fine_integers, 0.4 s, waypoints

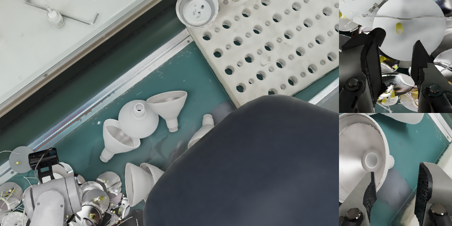R 149 -140 139, 87 22 -43, 47 -65 60, 35. L 322 291 70, 13 19 -97, -36 -91 -23, 21. Camera 190 25 1049, 13 -10 -99, -62 -78 0
14856,-14050,13932,21725,11625,15063,3516,32179,29142,7015,-28682,5525,-1377,2068

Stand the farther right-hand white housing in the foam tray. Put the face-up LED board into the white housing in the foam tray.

14217,-13468,13807,21550,11910,14994,3414,32169,28971,6599,-28597,5528,-1057,2036
